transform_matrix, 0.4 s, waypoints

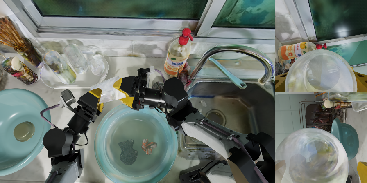R 361 -4 220, 49 87 -4, -5 -2 -100, 93. L 368 61 227, 63 -77 10, -16 -1 99, 66. Camera 140 3 768, 34 -11 -93, -31 -95 0
right matrix: 0.871 -0.045 0.490 0.361 -0.491 -0.023 0.871 -0.004 -0.028 -0.999 -0.043 0.220; gripper: 0.093
left matrix: 0.756 -0.158 0.635 0.368 0.642 -0.006 -0.767 0.061 0.125 0.987 0.097 0.227; gripper: 0.066

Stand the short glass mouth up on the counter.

right matrix: 0.864 -0.020 0.503 0.367 -0.503 -0.014 0.864 0.001 -0.010 -1.000 -0.022 0.230; gripper: 0.088
left gripper: 0.060
